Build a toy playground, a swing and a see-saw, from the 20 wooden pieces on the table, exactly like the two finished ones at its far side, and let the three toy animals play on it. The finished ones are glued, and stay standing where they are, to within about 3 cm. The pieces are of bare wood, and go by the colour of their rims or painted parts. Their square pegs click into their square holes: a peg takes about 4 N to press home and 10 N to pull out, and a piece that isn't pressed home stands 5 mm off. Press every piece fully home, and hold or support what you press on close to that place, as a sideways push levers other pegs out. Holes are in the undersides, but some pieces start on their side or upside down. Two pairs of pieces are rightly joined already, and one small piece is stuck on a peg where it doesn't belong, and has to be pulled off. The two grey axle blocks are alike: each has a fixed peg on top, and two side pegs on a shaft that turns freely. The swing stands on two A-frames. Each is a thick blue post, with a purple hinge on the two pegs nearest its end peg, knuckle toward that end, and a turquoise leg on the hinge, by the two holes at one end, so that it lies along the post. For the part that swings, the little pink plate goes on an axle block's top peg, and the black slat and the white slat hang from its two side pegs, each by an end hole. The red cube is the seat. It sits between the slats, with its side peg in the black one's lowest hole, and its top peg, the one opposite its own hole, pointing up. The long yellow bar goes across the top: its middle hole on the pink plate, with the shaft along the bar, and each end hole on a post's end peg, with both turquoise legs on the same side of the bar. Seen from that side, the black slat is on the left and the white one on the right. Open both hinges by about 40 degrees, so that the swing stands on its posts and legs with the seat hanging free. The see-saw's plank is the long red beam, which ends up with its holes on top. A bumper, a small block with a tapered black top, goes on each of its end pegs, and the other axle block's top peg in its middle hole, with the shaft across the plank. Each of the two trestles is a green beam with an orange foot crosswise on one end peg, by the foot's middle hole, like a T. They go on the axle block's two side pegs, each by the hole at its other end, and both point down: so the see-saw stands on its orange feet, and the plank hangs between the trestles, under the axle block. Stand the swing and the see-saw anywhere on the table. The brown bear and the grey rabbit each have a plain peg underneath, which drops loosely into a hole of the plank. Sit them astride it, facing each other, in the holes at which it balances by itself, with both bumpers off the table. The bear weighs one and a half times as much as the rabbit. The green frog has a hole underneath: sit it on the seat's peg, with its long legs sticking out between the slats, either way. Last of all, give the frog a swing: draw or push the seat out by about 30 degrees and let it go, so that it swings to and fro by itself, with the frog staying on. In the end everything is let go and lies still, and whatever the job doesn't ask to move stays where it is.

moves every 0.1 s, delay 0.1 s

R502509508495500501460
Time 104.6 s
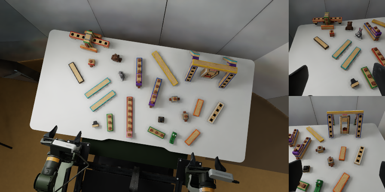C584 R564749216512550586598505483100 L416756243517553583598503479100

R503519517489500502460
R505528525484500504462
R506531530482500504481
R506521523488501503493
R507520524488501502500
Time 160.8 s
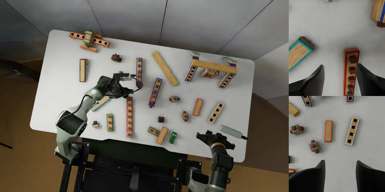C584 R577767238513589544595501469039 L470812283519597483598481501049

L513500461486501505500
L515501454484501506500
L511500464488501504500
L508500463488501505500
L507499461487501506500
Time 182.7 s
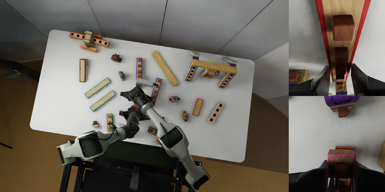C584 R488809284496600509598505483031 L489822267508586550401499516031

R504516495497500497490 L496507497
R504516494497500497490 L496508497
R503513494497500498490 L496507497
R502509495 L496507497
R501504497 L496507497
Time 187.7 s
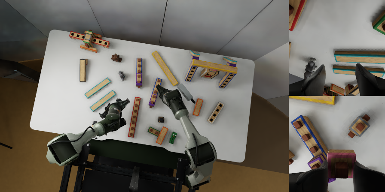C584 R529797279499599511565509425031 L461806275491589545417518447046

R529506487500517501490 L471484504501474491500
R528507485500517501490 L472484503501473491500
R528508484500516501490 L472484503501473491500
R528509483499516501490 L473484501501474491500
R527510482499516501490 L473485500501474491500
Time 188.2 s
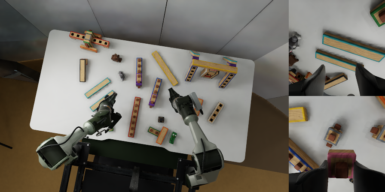C584 R541798272500600509545508411031 L450801277487590542442527423046

R526512479498516501490 L474485500501474490500
R525514477498517501490 L475485500501474490500
R523517474496516500490 L476485499502474490500
R522520472495516500490 L477484498502474490500
R517523476496513500490 L478484497502474490500
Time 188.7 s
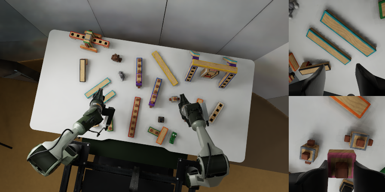C584 R552803263502600504524504403031 L439796277486591538474534410046

R512526480496510500490 L479485497502475490500
R506519489498505500490 L480485496502475489500
R503513494 L480485496502475489500
R501509496 L481485495502474489500
R501507497 L482485495502475489500
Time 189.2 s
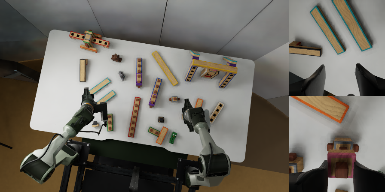C584 R555808258502600501514501401031 L430790277486592536513538408046

R501507496 L483485495503475488500
R501507496 L484485495503475488500
R501506497 L485485495503475488500
R500504498 L485485494503475488500
L486485494503476488500
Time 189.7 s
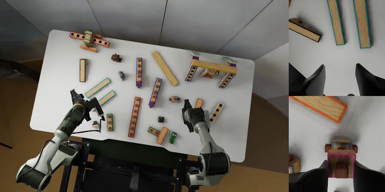C584 R555809257502600500514500401031 L424786276488593536544537418046

L486485494503476488500
L487484494504476487500
L488484494504476487500
L489484494504476487500
L490485493504476487500
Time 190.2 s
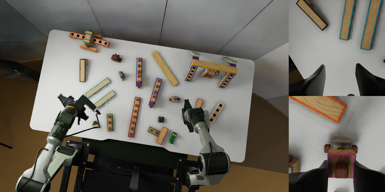C584 R555810257502600500514500401031 L417781274491593537573531439046

L490484493504476487500
L491484494504476486500
L491484494505477486500
L492484494505478487500
L495487496504484490500
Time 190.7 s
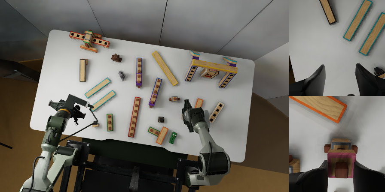C584 R555810257502600500514500401031 L412775271495591540594519470046

L496489495503486491500
L497489496503487492500
L497488496504487492500
L498490497503489493500
L498489497503490493500
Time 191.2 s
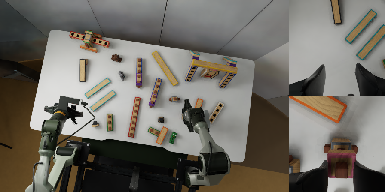C584 R555810257502600500514500401031 L410773270496591542598511485046

L498489497503489492500
L498489497504489492500
L500490498503492494500
L501492499502496497500
L502494499
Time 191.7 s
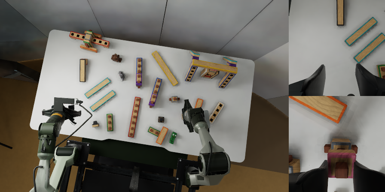C584 R555810257502600500514500401031 L409771269498590544600504498046

L501494500
L501494500
L501494500
L501494500
L501495501
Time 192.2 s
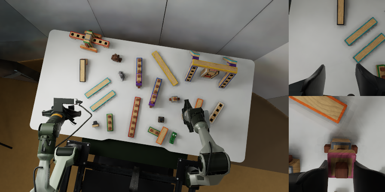C584 R555810257502600500514500401031 L409771268498590544600503499046

L501496502
L500498501
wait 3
R501502500
R501504499500501500490
R501506499
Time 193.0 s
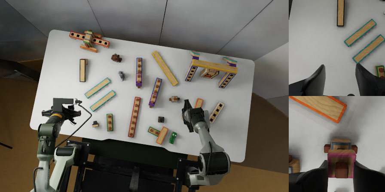C584 R555810256502600500514499401031 L409770269498589545600502500046

R502506500
R502504501
R502501501
hold
hold
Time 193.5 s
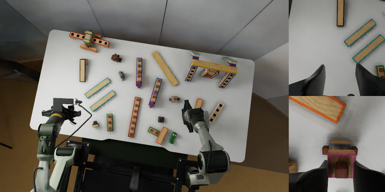C584 R556812256502600500513499401031 L409770269498589545600503499046

R501498501
R500496501
R500498501
R501500501
R501500502
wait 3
R500501501
hold
R500502500
R500502500
R500503500
R500503500
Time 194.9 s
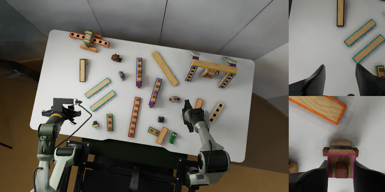C584 R556812257502600500512500401031 L409770269498589545600503499046

R500503499
R500503499
R500503499
R500504500
R500503500
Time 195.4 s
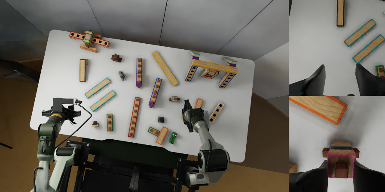C584 R556813257502600500513500401031 L409770269498589545600503499046

R500502499
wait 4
R500503498499500501490
R500507497
R500509496498500500490
R500510495
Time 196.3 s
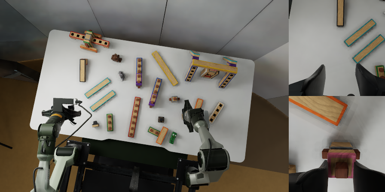C584 R556814257502600500513500401031 L409770269498589545600503499046

R500509495
R500507495
R500506495
R500502498
R500499501500500500490
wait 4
R500500501500500501518
R499500501500500501518
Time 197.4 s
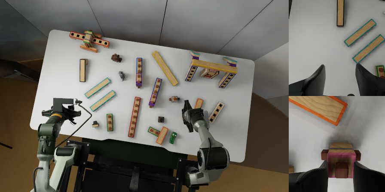C584 R556815256502600500513500401032 L409770269498589545600503499046

R500500501500500500516
hold
R498499501
R498499501
R499499501
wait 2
R498487501
R497474501500498500500
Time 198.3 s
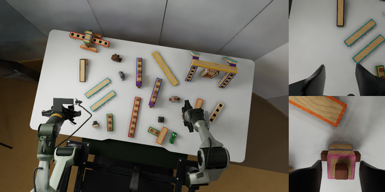C584 R556815257502600500513500401047 L409770269498589545600503499046

R491473500499490501500
R486478498498483501500
R481489497497477501500
R480495496497476501500
R479499497497475501500
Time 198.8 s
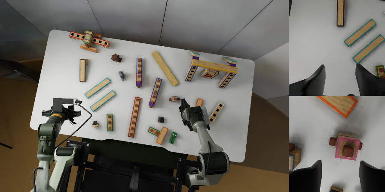C584 R552808258501600500530500405047 L409770269498589545600503499046

R479501496496475501500
R479503495496474500500
R479504494496474500500
R480504494496475501500
R480504494496475501500
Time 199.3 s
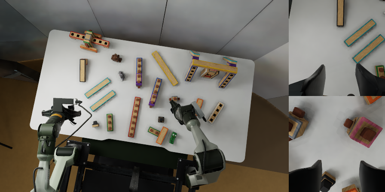C584 R543809258500600498563498422047 L409770269498589545600503499046

R479504494495475501500
R479503493496474501500
R479503493496474501500
R479503492496474501500
R479504492496474501500
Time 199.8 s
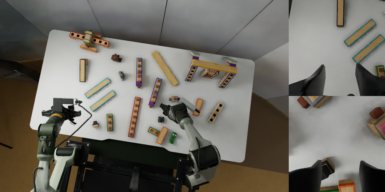C584 R535810258499600495584498446047 L409770269498589545600503499046

R479504491496474501500
R480504491496476501500
R482504491496479501500
R486503492497482501500
R490504492497487501500
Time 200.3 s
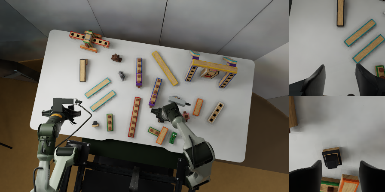C584 R527812256499600492597499475047 L409770269498589545600503499046

R493505493498490501500
R494507494498492500500
R494507494498492500500
R494507495498493500500
R495505497499494501500
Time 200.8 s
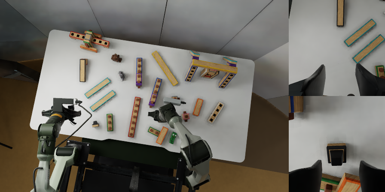C584 R524814254499599489599499488047 L409770269498589545600503499046

R496503499500496501500
R497502500
R498501500
R498501499
hold
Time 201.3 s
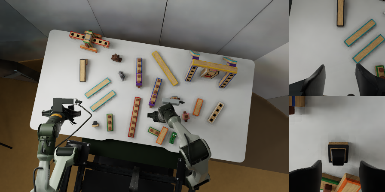C584 R523815253500599488600499491047 L409770269498589545600503499046

hold
hold
hold
hold
R500507499
R500512498
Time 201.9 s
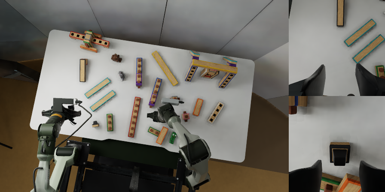C584 R523815253499599488600500492047 L409770269498589545600503499046

R500514498
R501510497
R501508496
R501508496
R501510496
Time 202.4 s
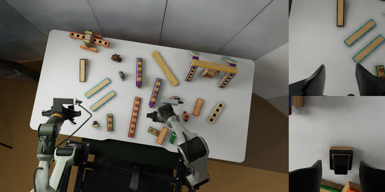C584 R523819253499599489600500492047 L409770269498589545600503499046

R500510496
R500510496
R500508496
R501505497
R502502497
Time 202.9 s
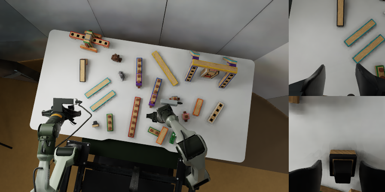C584 R522823253499599489600500493047 L409770269498589545600503499046

R502501497
R502501497
R502501497
R501501498
hold
hold
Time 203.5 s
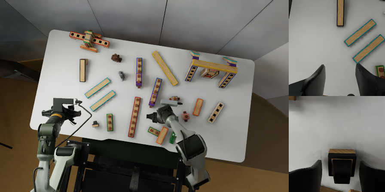C584 R522823252499599488600500493047 L409770269498589545600503499046

hold
R501500500500501500460
R501500500500501500460
R500500500500501500466
R500500500500500500469
R500500500500500500469
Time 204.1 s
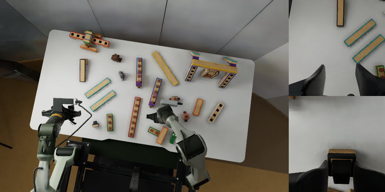C584 R522823252499599488600500492031 L409770269498589545600503499046

R500500500500500500469
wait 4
R498488501
R495477501501500501490
R482471502503501502490
R469469502504502502490
R464472502504503503490
R462476497503503503490
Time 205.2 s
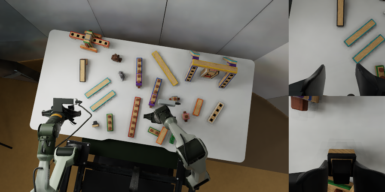C584 R515816253497600492600502491031 L409770269498589545600503499046

R460479493502503502490
R459481490501503502490
R459484486501503502490
R460487482500503501490
R462489480499503500490
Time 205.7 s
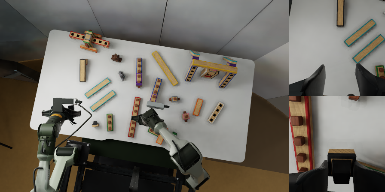C584 R499810249494600495599505488031 L409770269498589545600503499046

R464492476497503499490
R468496474496503499490
R473498475496503498490
R479499478497502498490
R485502482498502498490
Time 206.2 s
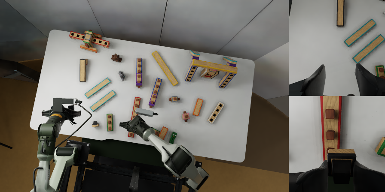C584 R486809240495600492599504484031 L409770269498589545600503499046

R489504486498501498490
R492506489498501498490
R493505491
R494504492
R493503493499500499490
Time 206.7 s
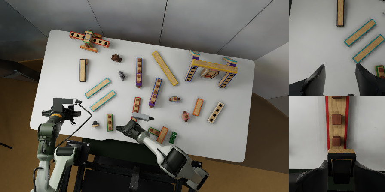C584 R484812235497599490598501483031 L409770269498589545600503499046

R493503494
R493503494499501499490
R494501496
R495499498
R496498500
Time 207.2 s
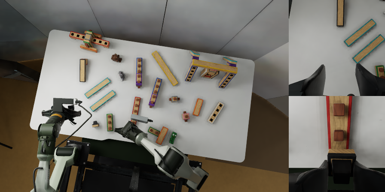C584 R482814233499599489598499482031 L409770269498589545600503499046

R497498500
R498498500
hold
hold
hold
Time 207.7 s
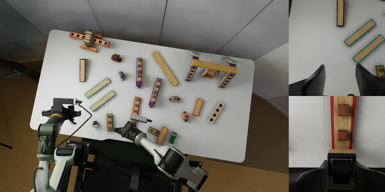C584 R481813233498599490598500482031 L409770269498589545600503499046

hold
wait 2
R501502499
R501505498500499500490
R501506498
R501507498
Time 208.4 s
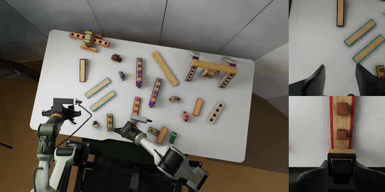C584 R482814233499599489598499482031 L409770269498589545600503499046

R500506498
R500505499
R500504500
R500503500
R500503500
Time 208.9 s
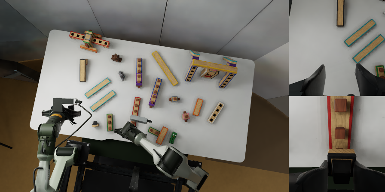C584 R482815232499599488598498482031 L409770269498589545600503499046

R500502500
hold
hold
hold
hold
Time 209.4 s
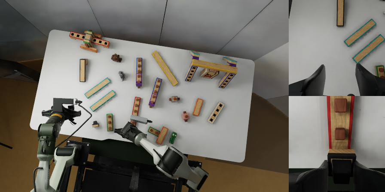C584 R482815232499599489598499482031 L409770269498589545600503499046

R500501500
R499501500
R499502500
R499502500
R499502500
R499502501
R499502501
R499502501
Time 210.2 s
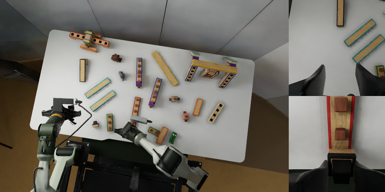C584 R482816232499599489598499482031 L409770269498589545600503499046

R500503501
R500504500
R500503500
hold
hold
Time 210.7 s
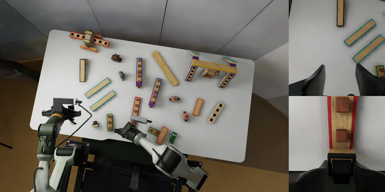C584 R482817232499599489598499482031 L409770269498589545600503499046

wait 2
R501504500
R502507499500499499490
R503510499
R504512498499500498490
R504512498
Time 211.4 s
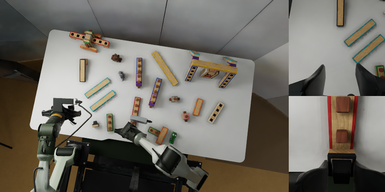C584 R482818232499599489598499482031 L409770269498589545600503499046

R504510498
R504507498
R502503500500500499490
R500498501500500500490
R500499500
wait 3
R500500501500500500516 L504506499497500498500
R500500501500500500516 L507512499494500497500
R500500501500500500514 L511519497490500496500
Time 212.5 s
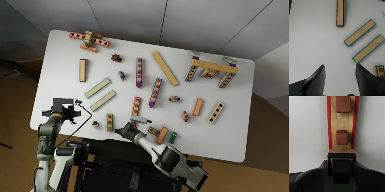C584 R482819232499599489598499483044 L409770269499589545600501499046

L513524496486499495500
R501487503 L515528493484499494500
R502475505 L516529491483498494500
R514469510 L515526491484498495500
R524467514501501500500 L514524491485498496500
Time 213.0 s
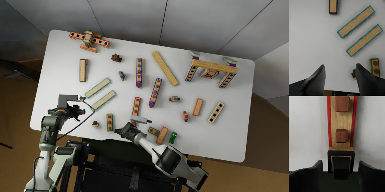C584 R482815232499599489599499483045 L414780267504596527600495500046

R532471517 L512521491487498497500
R539477515 L511519491488498497500
R543481514501500499500 L510519490488498497500
R545482514 L510519489487499497500
R533487510 L508514491490499498500
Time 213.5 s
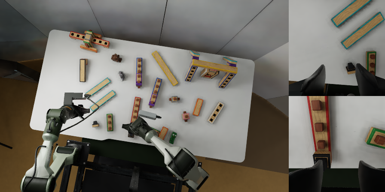C584 R495806239497599490598501480045 L418787265508599512600492503046

R533487509502500500500 L508514490490499499500
R536485509 L508515489489499499500
R542483510502501500500 L509517488487498499500
R531487509 L507513490490498499500
R533486507503500500500 L507512490490498499500
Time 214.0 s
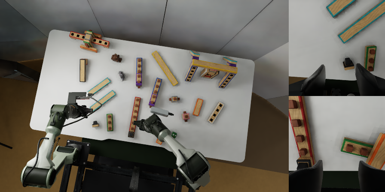C584 R507802243495600491598503478045 L420792262509600502599491505046

R537485505503500500500 L507513490490498499500
R543482506504500501500 L508515488488498499500
R532486505503500500500 L507511491491499499500
R532486504504500500500 L507511490490499500500
R536484503505501500500 L507512489489499500500
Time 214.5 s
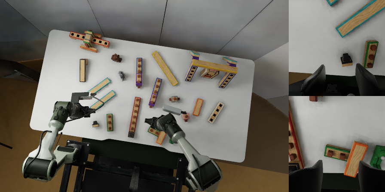C584 R520796245492600496597506477045 L423797259510599490599491508046

R543481504506501500500 L508514487487498500500
R532486503505500500500 L506510490490498500500
R532485501506500499500 L506510490491498500500
R535484500506501499500 L507511489490499500500
R542480500508501499500 L508513488488498500500
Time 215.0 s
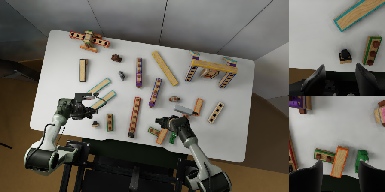C584 R531791247491600503597510476045 L424801256510597480599492510046

R531485500506500499500 L506510490490499500500
R532485498507500498500 L506510490490498501500
R535483497508501498500 L507511489489498501500
R542480496509502497500 L508513488488498501500
R531485497507501497500 L506509490491499501500
